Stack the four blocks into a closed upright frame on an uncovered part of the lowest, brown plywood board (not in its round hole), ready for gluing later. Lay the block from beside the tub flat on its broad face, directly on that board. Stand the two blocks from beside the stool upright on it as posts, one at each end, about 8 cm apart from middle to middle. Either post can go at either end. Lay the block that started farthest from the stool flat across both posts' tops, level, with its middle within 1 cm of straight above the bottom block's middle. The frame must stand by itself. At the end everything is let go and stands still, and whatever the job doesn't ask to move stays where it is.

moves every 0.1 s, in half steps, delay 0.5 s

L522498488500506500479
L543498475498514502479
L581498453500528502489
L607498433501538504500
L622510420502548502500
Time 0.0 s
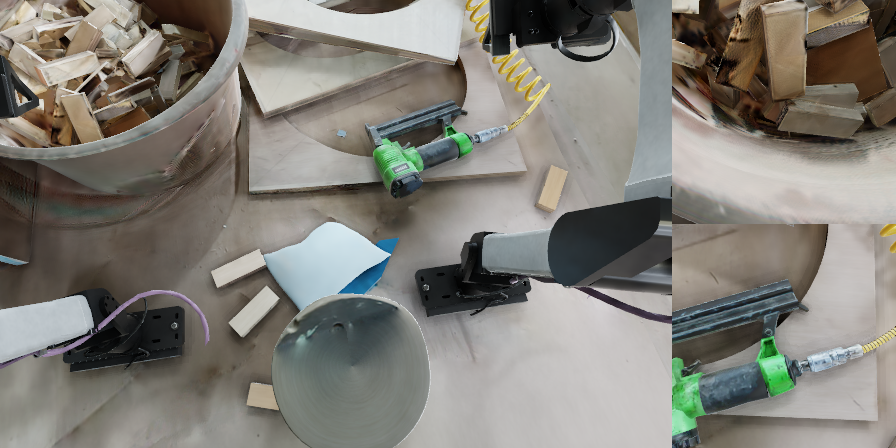C570 R559600353491588546599503513090 L384603328493588547599502511090

L622522418502552502500
L613546422500556500500
L606560427500558500500
L598576438502558500500
L596580450505560497500
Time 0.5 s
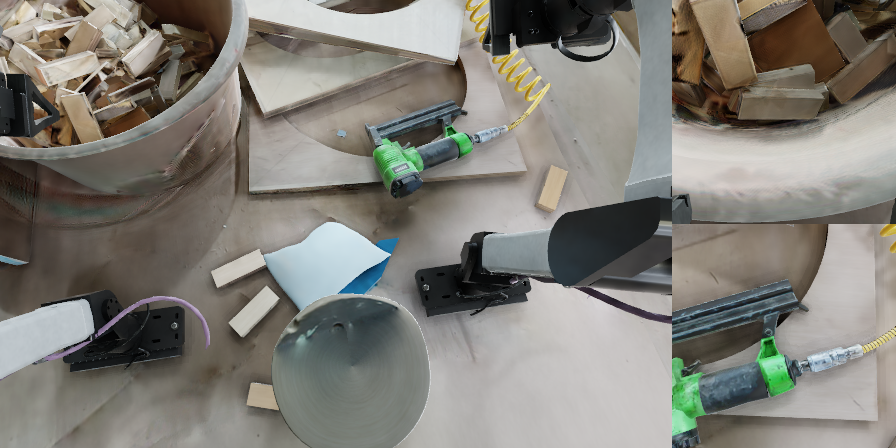C570 R559600353491588546599503513090 L400603321502587549599504488069

L590592459505556497500
L587598464507556497500
L581606465507554497500
L575612468507550497500
L560608470505544497500
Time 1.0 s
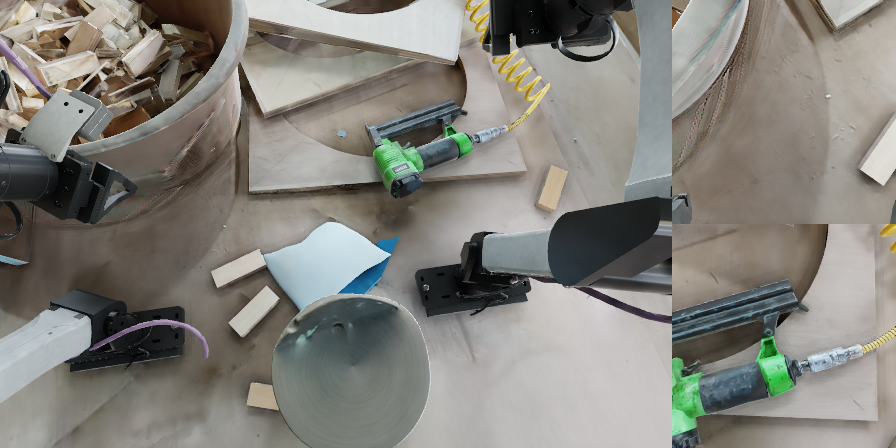C570 R559600353491588546599503513090 L423617304523588541584504445069

L550604468505540497500
L533578475503530496500
L520560477500524498500
L516528491503514496500
L515510496503508494500
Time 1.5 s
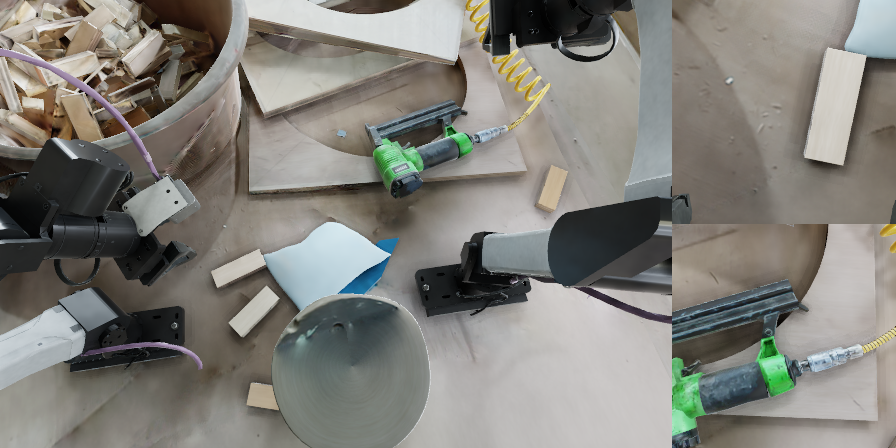C570 R559600353491588546599503513090 L436643292533591526557503418069

L514498500503506494500
L510496502503504494500
L508498499
L506498499
L504500499
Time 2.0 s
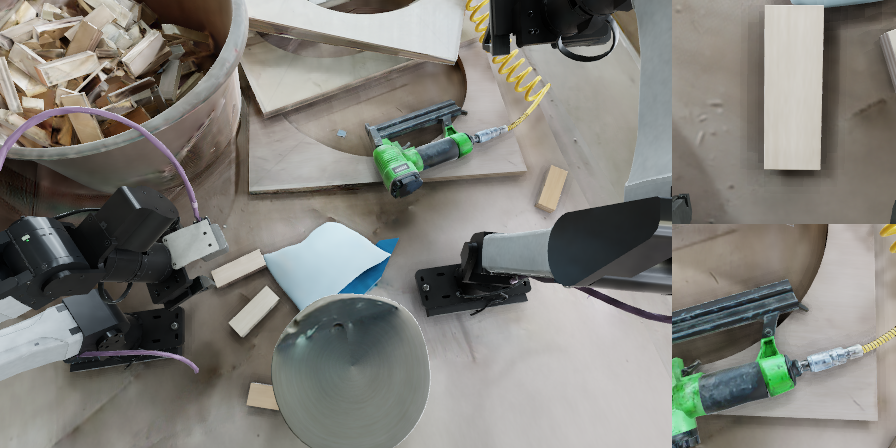C570 R559600353491588546599503513090 L439656288533592519545502411069

hold
hold
hold
hold
hold
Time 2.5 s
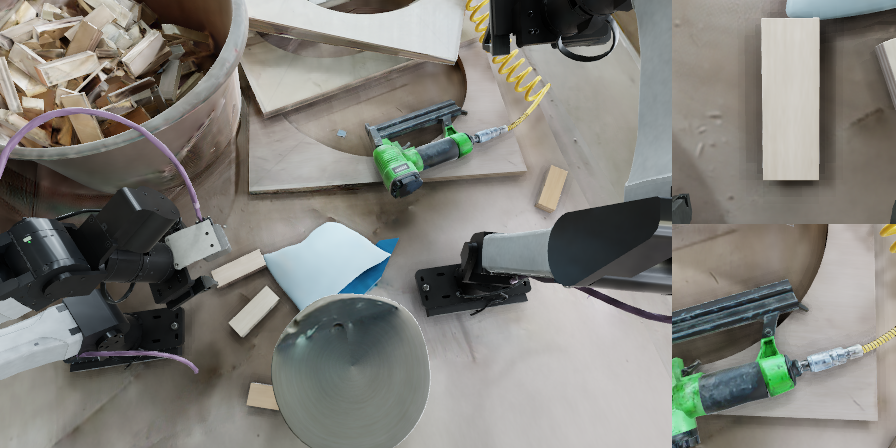C570 R559600353491588546599503513090 L440656288535592520544503410069

L520514516505498495500
L542530530508496489500
L549552535508496489500
L551564535508494491500
L542558530507494493500
L536546527507494495500
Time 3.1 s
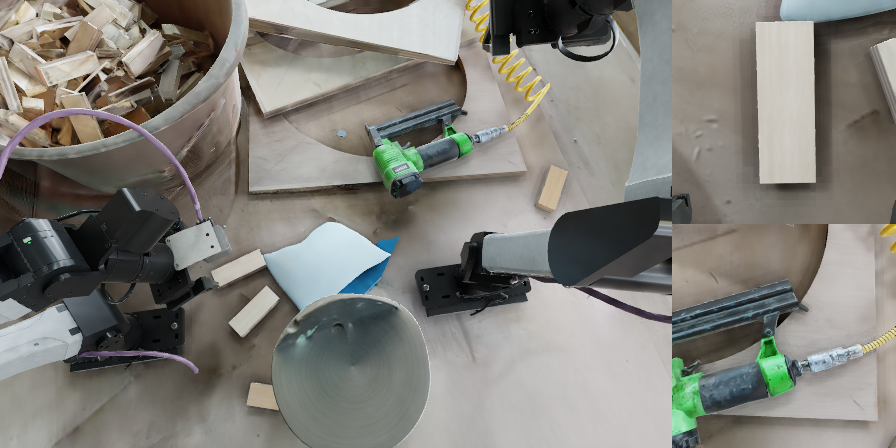C570 R559600353491588546599503513090 L441656288536591520543503410069

L528532525507494495500
L524524525507494495500
L515522519505494497500
L512520514504494499500
L506516511502496500500
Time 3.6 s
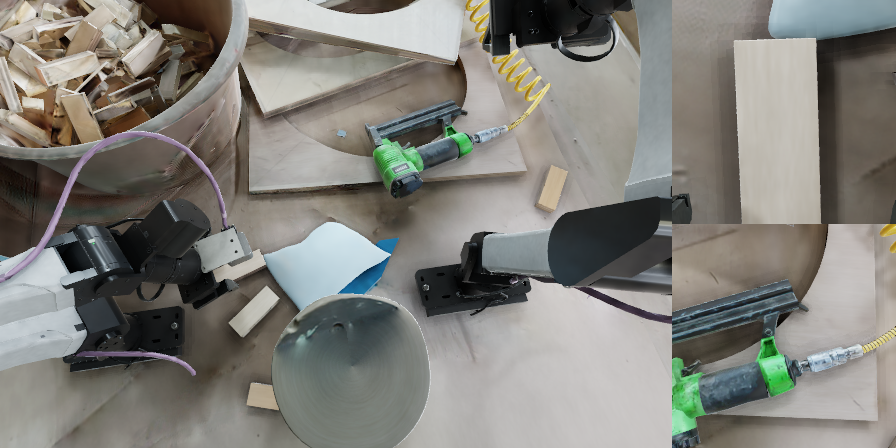C570 R559600353491588546599503513090 L446670290535592518542501409069

L503514507502496502500
L499510506
L497506506502494502500
L497504506502494502500
L497504506502494502500
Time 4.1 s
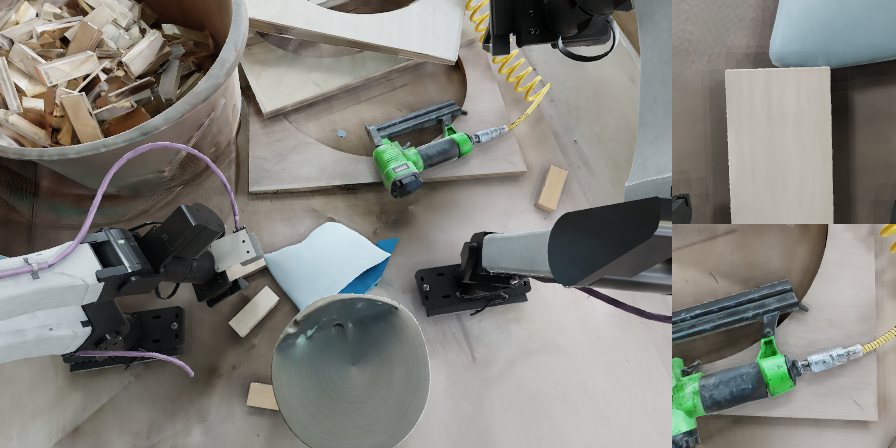C570 R559600353491588546599503513090 L449675292537591518542501409069

L495504505501496504500
L495504503499496504500
L495504503
hold
hold
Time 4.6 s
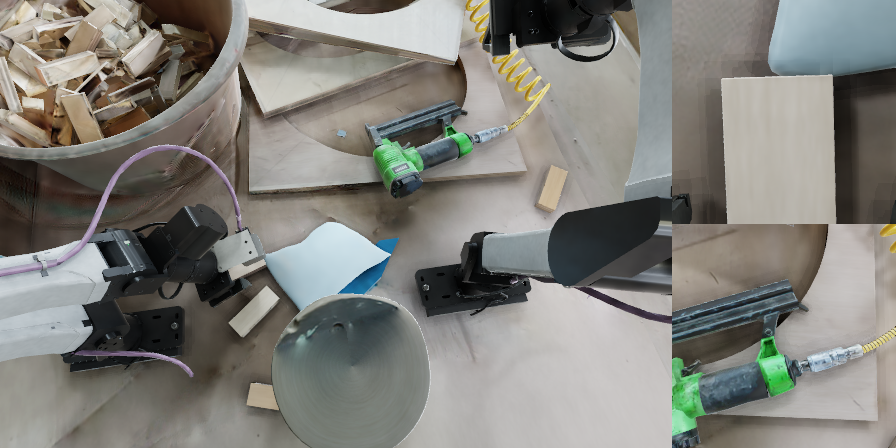C570 R559600353491588546599503513090 L449676292537591519542501409069

hold
hold
L502498500500500500460
L502498500500500500460
L502498500500500500472
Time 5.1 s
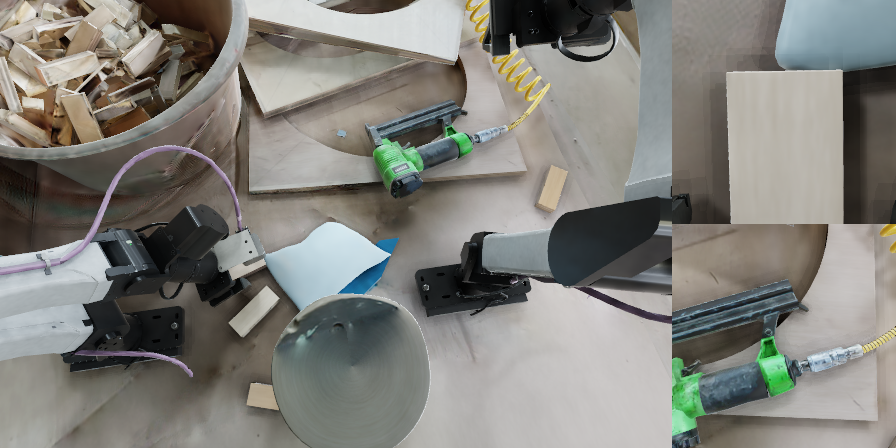C570 R559600353491588546599503513090 L449677292535592519544502410069

L502498500500500500488
L502496502500500500488
L502498500500500500488
L487484492495500505490
L473474481492498513490
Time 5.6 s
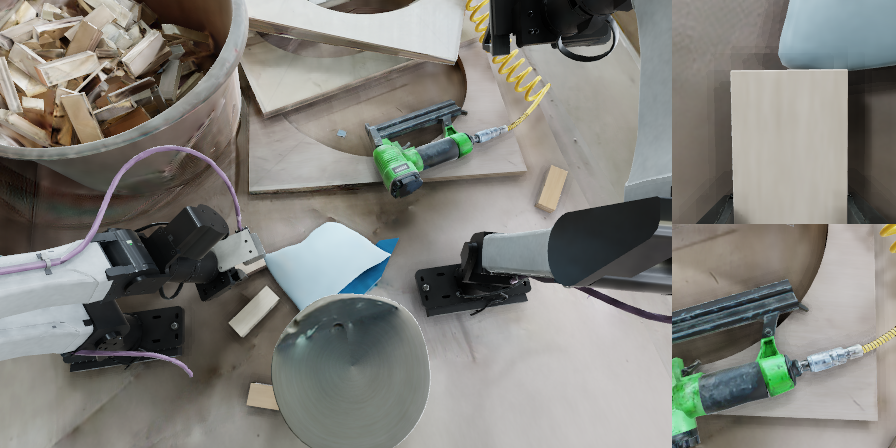C570 R559600353491588546599503513090 L448677292535592519544502410035

L475432490492488513490
L480402499492480511490
L500400535490450512490
L513414565485426516490
L523460589482408519490
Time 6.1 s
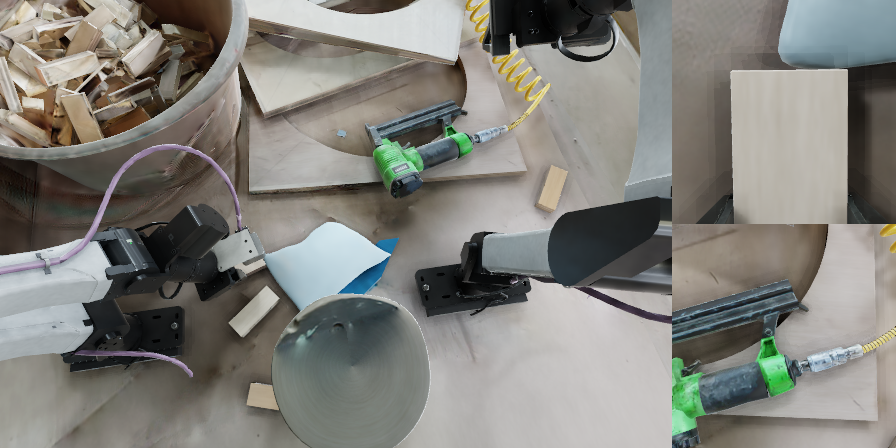C570 R559600353491588546599503513090 L448675292533593518544502410035

L527492600484400520490
L525512604489394518490
L529510611495390515490
L533502615505388509490
L529498613509388508490
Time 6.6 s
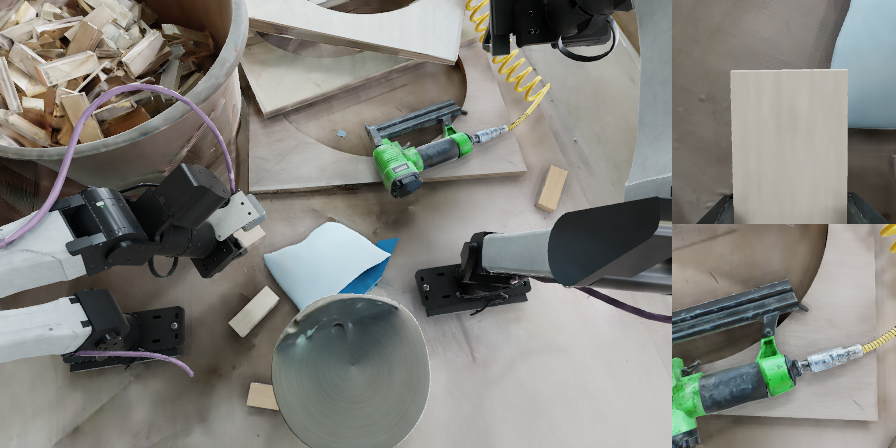C570 R559600353491588546599503513090 L454655302524594523567500426034

L523498614515388505490
L520502617518390503490
L509522611520400503490
L500538604519410505490
L489544575513434506490
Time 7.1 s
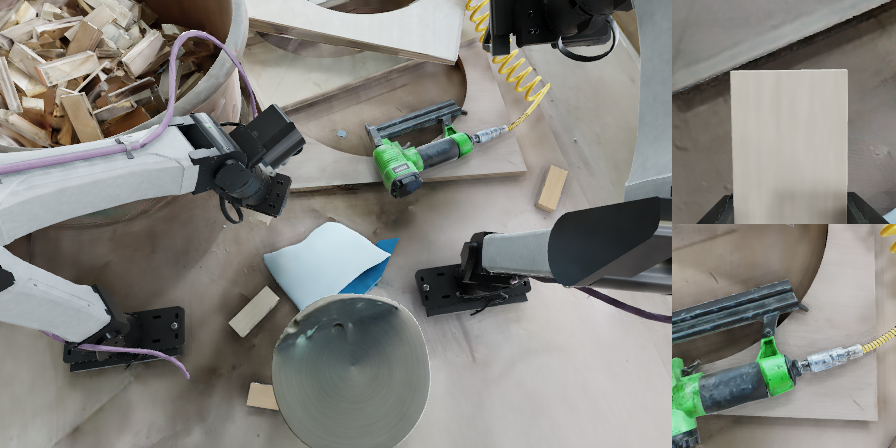C570 R559600353491588546599503513090 L466657323501596526598504481034

L484542554508456510490
L477524526505474509490
L477510514503484509490
L477504504501492508490
L477504504500494510490
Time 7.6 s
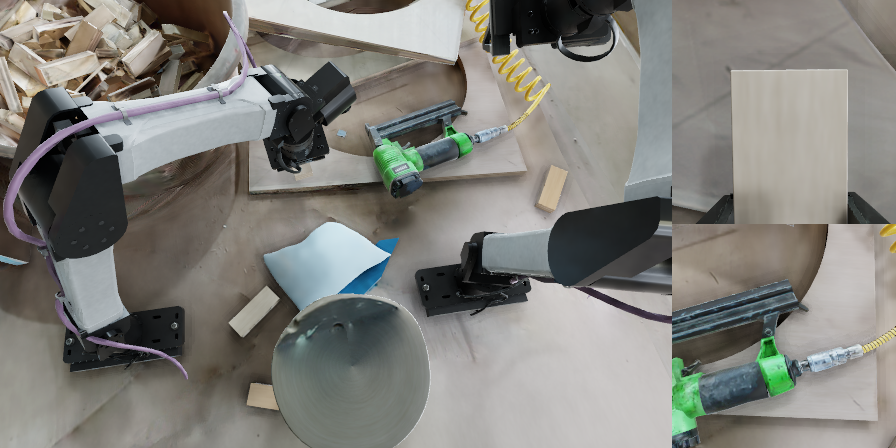C570 R559600353491588546599503513090 L477661345487593534593499537035

L475506502498496510490
L477506502498496510490
L480506501499498508490
L486506500499498506490
L492504499
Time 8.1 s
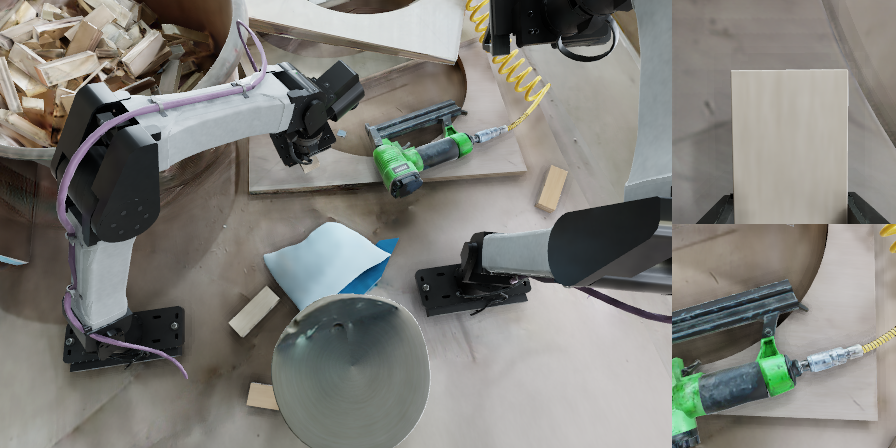C570 R559600353491588546599503513090 L477664348484593534589498546035

L496504497
L498504498
L498504498
hold
hold
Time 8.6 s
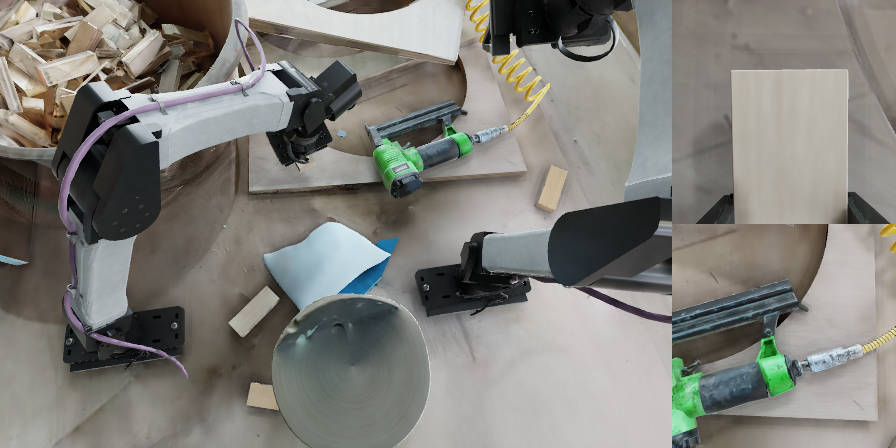C570 R559600353491588546599503513090 L475664349480592534588501547035

hold
L502514500
L506526503502500498490
L506534503
L504538503
L507528505503500496490
L509520506
L509512506503500496490
L506510503
L506506503
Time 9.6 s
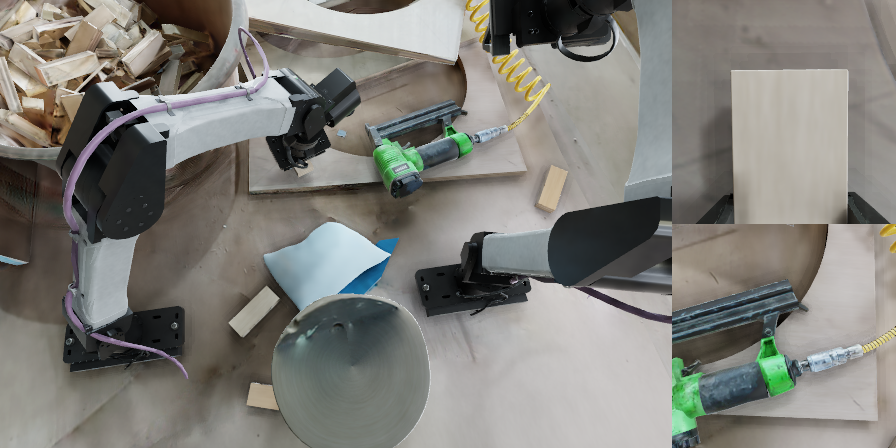C570 R559600353491588546599503513090 L473669348478592533588504547035

L506504503
L506502503
L506502503
L506502503
L504502503
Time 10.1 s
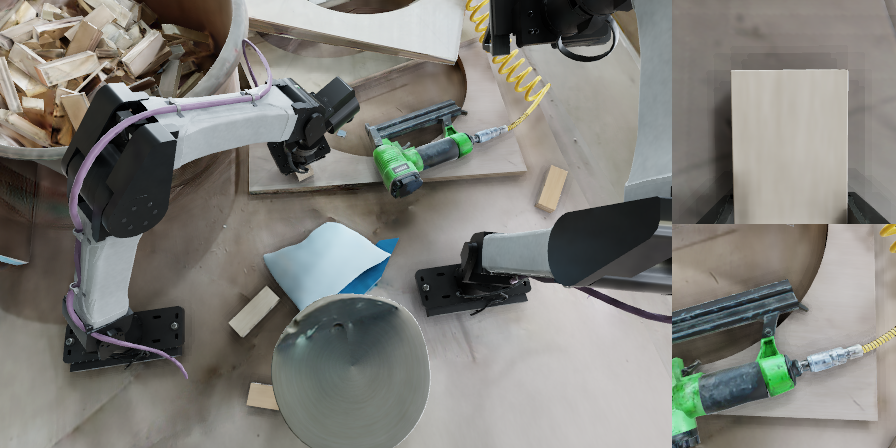C570 R559600353491588546599503513090 L474672348479592533588504547035

hold
hold
hold
hold
L500500498498500502535
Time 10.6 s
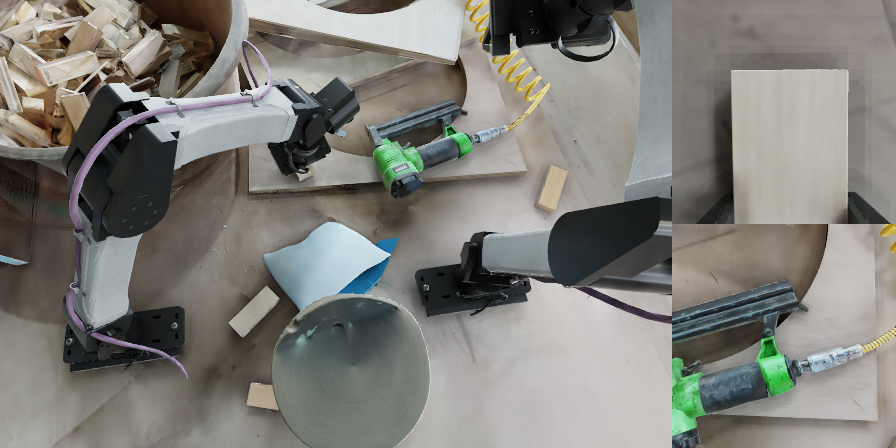C570 R559600353491588546599503513090 L474672348479592534588502548035

L500500498498500502535
L500500498500500500524
L502496500
L502494500
L502494500
